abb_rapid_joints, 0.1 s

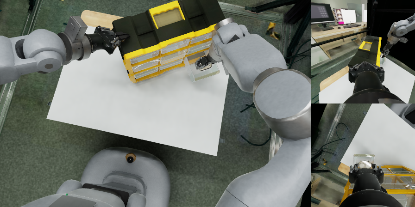R joints 28 70 -122 58 -66 37 16, 604 -269 133, 9 6 -99, -53 85 1, 66. L joints -9 -38 67 -105 -89 24 -18, 579 39 320, 59 -50 -63, -65 -76 0, 5. Camera 239 -124 1014, 18 3 -98, 20 -98 1
T_ROB_R: MoveAbsJ [28.2,69.9,-121.9,57.9,-66.4,37.3,16.0], vmax, fine, tool0;
T_ROB_R: g_MoveTo 66.2;
T_ROB_L: MoveAbsJ [-8.5,-37.8,66.6,-105.3,-88.9,24.1,-18.3], vmax, fine, tool0;
T_ROB_L: g_MoveTo 4.8;

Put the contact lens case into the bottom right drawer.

T_ROB_R: MoveAbsJ [28.0,70.0,-121.9,57.6,-66.3,37.3,16.1], vmax, fine, tool0;
T_ROB_R: g_MoveTo 55.5;
T_ROB_L: MoveAbsJ [-8.4,-37.8,66.9,-105.1,-89.3,24.8,-18.2], vmax, fine, tool0;
T_ROB_L: g_MoveTo 4.5;
